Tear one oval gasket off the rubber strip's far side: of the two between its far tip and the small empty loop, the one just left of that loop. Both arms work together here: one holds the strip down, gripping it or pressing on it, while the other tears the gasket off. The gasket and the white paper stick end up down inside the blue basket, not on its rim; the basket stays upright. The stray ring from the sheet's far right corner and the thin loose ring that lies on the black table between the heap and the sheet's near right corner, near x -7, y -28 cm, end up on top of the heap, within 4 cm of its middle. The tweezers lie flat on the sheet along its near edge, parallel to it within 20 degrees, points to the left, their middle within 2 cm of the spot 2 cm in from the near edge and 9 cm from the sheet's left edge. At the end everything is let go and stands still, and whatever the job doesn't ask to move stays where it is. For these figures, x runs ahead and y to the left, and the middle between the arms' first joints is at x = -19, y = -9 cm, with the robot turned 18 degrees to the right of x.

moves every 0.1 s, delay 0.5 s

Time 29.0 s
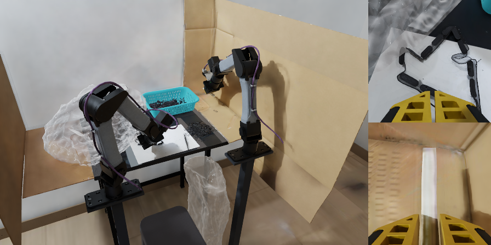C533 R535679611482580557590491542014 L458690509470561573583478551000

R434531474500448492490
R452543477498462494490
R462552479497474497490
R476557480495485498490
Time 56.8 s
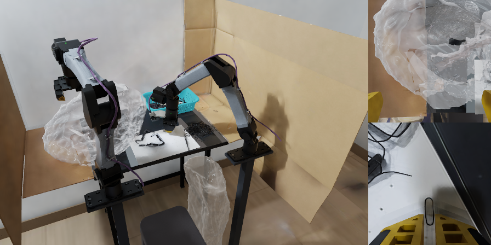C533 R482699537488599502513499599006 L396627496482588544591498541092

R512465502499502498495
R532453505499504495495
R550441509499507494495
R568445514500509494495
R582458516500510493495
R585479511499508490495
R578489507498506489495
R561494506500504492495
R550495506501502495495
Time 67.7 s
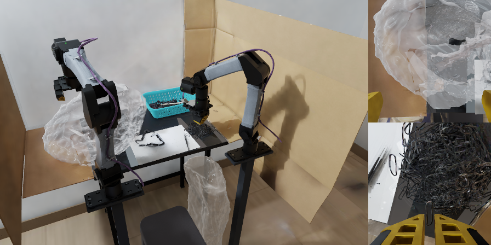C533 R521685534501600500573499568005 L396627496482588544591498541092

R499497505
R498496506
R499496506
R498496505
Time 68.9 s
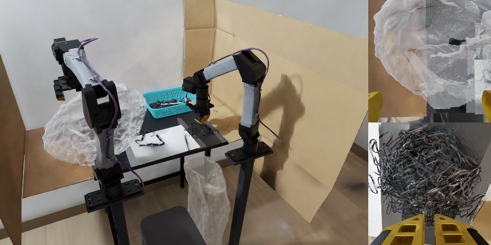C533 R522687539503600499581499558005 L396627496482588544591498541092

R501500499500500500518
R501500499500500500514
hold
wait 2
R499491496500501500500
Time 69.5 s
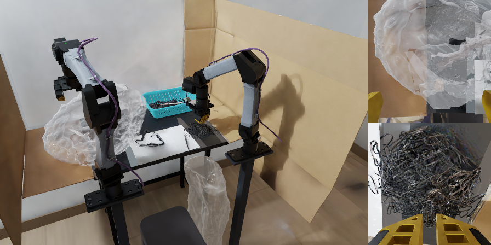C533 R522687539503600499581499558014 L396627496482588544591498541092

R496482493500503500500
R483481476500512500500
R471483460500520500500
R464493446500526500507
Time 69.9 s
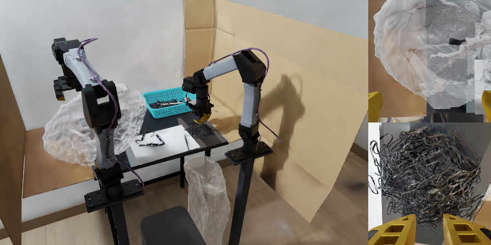C533 R522687539503600499581499558021 L396627496482588544591498541092

R465500445500531499507
R472508455500532499506
R475513464499531499500
R481514476500525500500
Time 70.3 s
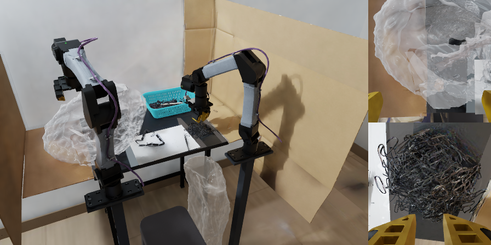C533 R519684537502600499585499553021 L396627496482588544591498541092

R482511483501520501500
R485507491501513502500
R489504495501507502500
R491501498501503503500
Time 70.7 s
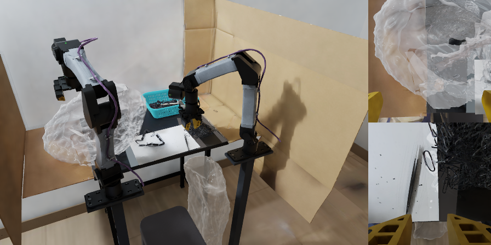C533 R509684520503600498594498533029 L396627496482588544591498541092

R492500498
R493500498
R494500498
R495500498
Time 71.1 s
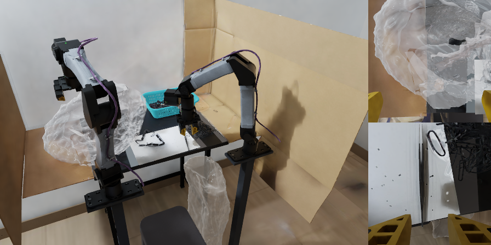C533 R506688515505600498599496514030 L396627496482588544591498541092

R496500498
R498500499
hold
hold
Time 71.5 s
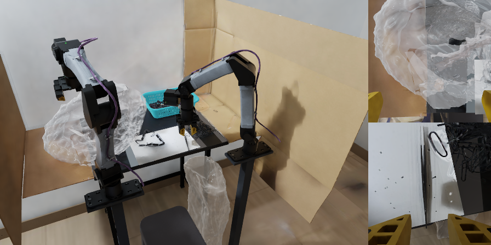C533 R505688515504600498599497512030 L396627496482588544591498541092

hold
R500510502500501499500
R501520503500502499500
R501525503
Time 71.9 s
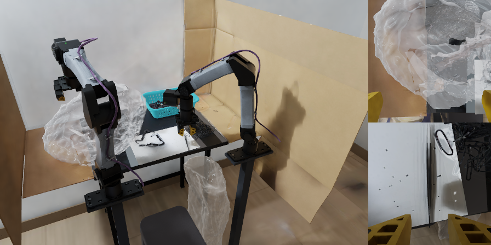C533 R504688514502600498599498513030 L396627496482588544591498541092

R505528502
R507521501
R507515501
R507513501
R508515501
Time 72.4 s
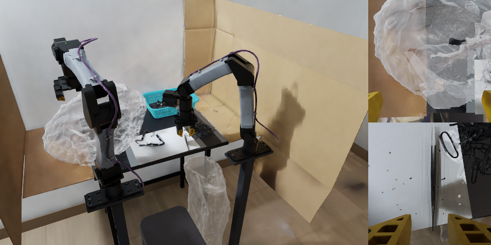C533 R502690515501600499599499512030 L396627496482588544591498541092

R510518500499501497500
R511519500499501497500
R511516500499501497500
R510512500500501497500
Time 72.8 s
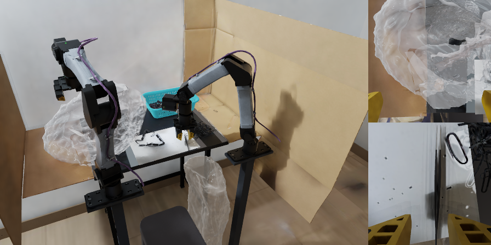C533 R501694515500600499599500512030 L396627496482588544591498541092

R509509500
R510508500499501497500
R511508500499501497469
R511508500499501497469
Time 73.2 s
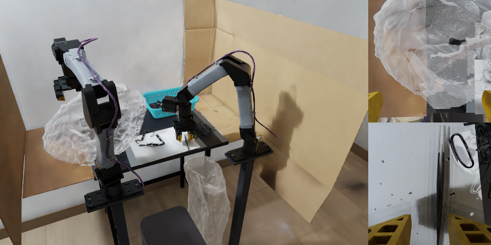C533 R501697515500600499599500512030 L396627496482588544591498541092

R510507500499501497488
R509506499499501497495
R509506499499500497495
R509506499499500497495
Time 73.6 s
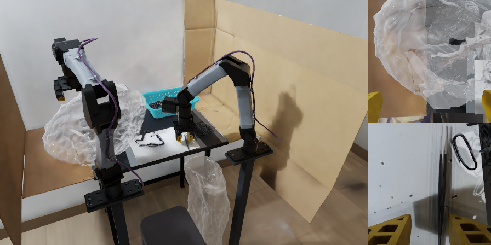C533 R501698515500600499599500512021 L396627496482588544591498541092

R509506499499500497495
R509506499499500497495
R509506499499500497495
R509505499499500497495
R509495499499500497495
R509485499499500497495
R507474498499499497495
R505462497500498497495
R495458493500484499495
R488459489500470501495
R484466482500456501495
R483473478500448500495
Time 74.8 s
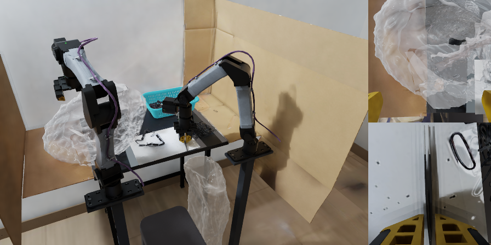C533 R502698515501600499599499512005 L396627496482588544591498541092

R480481476500444499495
R477489475500443497495
R476494474501442497495
R476494474501442497495
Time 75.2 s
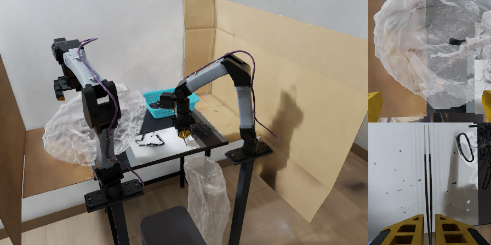C533 R498689513502600499595499530005 L396627496482588544591498541092

R476493475500441498495
R475493477500441499495
R475494477500441499495
R476494476501441498495
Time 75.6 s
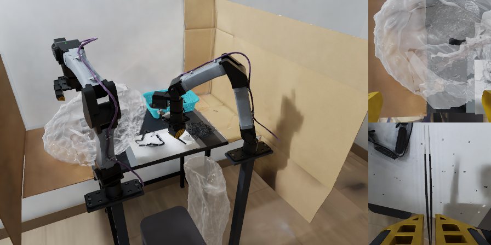C533 R491686506501600499572500569005 L396627496482588544591498541092

R479497478501444498495
R483499481501448498495
R489511487501463498495
R491520490500476498495
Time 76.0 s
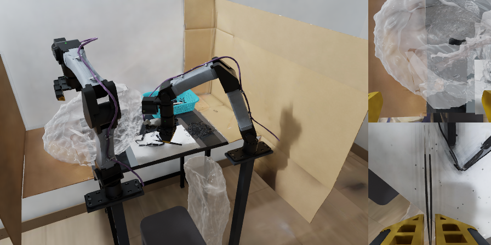C533 R482687498502600500525499597005 L396627496482588544591498541092

R493522493500487499495
R491521495500492501495
R492517496500494503495
R495515496500495502495
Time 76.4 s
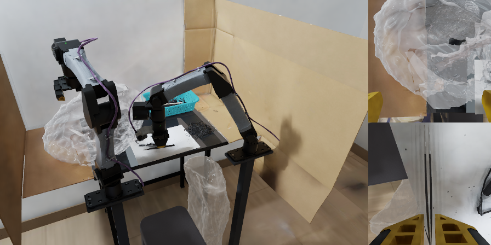C533 R475688491502600501476500597005 L396627496482588544591498541092

R496511497500496501495
R496506497500496501495
R497503497500496501495
R498502497500496501495
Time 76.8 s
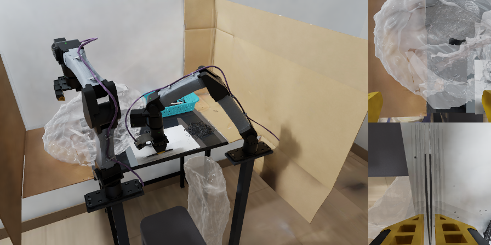C533 R474695489504600501464501593005 L396627496482588544591498541092

R498501497500497501495
R498502497500497501495
R499502497
R499502497
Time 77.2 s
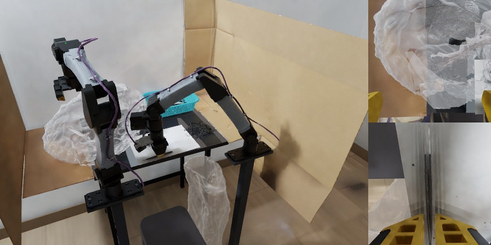C533 R473698489504600501463501593005 L396627496482588544591498541092

R500501498
hold
hold
hold
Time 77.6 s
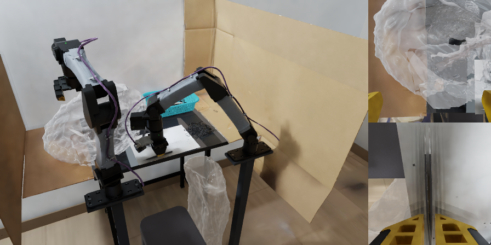C533 R473698489504600501462500592005 L396627496482588544591498541092

R500503499
R500504500
R500504500500500500514
R500504499500500500514
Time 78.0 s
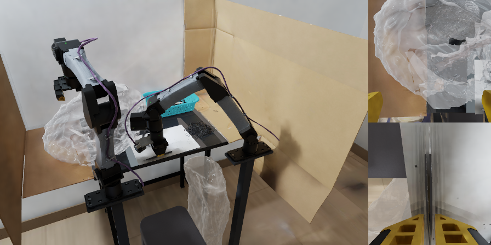C533 R473698489503600502460500592005 L396627496482588544591498541092

R500504500500500500511
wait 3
R501490501
R501481501
R503470502500504501507
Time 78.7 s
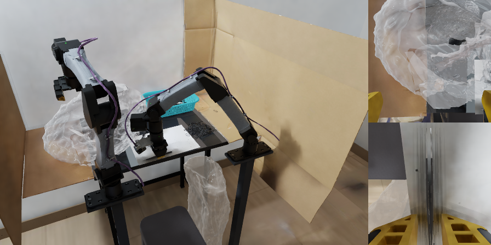C533 R473699489502600502460499592018 L396627496482588544591498541092

R505460503500508503507
R512445507499519508522
R517431511499529514519
R524421514499537519530
R525422517499542520520
R523431518499542520526
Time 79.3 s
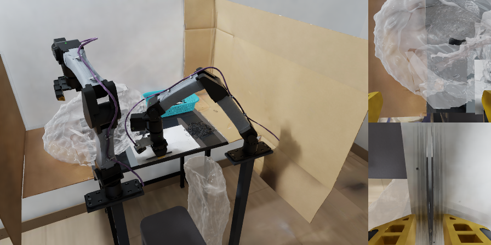C533 R473699489503600502460499592022 L396627496482588544591498541092

R520439519500542518516
R519450519500537515519
R517455518500533513511
R516464517500527510510
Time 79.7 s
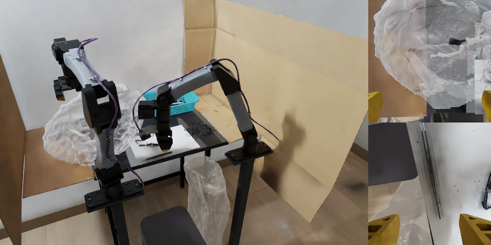C533 R479683489493600501480497598057 L396627496482588544591498541092

R514470515500522508505
R512478513501516505500
R510483511501511503500
R508485510501508503500
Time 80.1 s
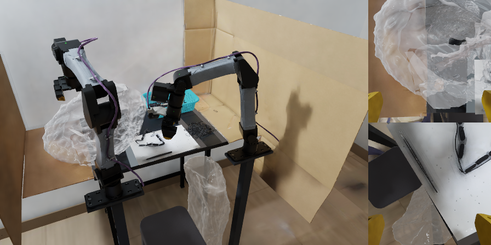C533 R484668492477597505515498599085 L396627496482588544591498541092

R507485509501506503500
R507485509502506503500
R507485509502506503500
R506486507501504503500
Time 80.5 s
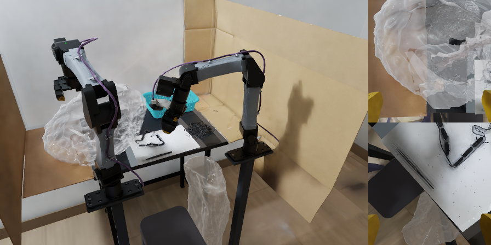C533 R486663494473596509530500595092 L396627496482588544591498541092

R504489505501503502500
R501495503
R499498502
R498499501
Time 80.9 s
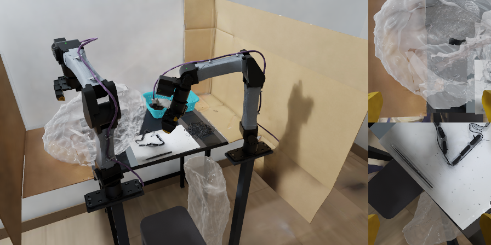C533 R487662495473596510533499594092 L396627496482588544591498541092

R497498501
R497498501
R497498500
R497498499
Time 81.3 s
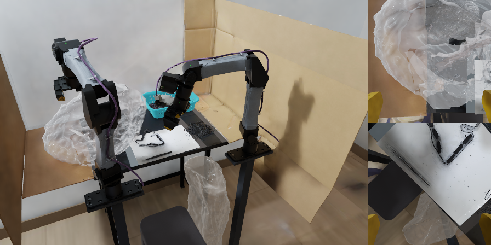C533 R489659496472595512536499593092 L396627496482588544591498541092

R497499499
R498500499
hold
R499502499
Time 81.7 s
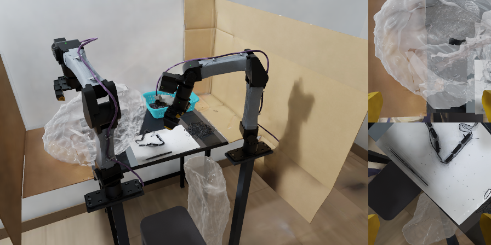C533 R489659496472595512536499593092 L396627496482588544591498541092

R499502499
hold
hold
hold
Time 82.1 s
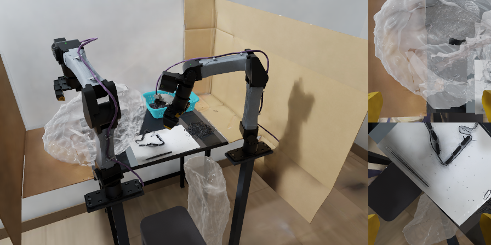C533 R488659496472595512536499593092 L396627496482588544591498541092

hold
hold
hold
hold
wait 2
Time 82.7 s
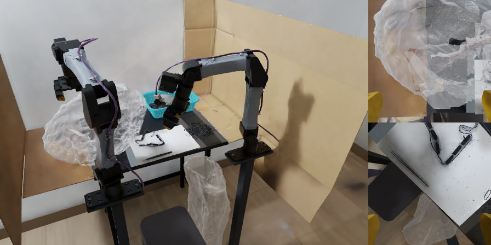C533 R488659496472595512536499593092 L396627496482588544591498541092

done
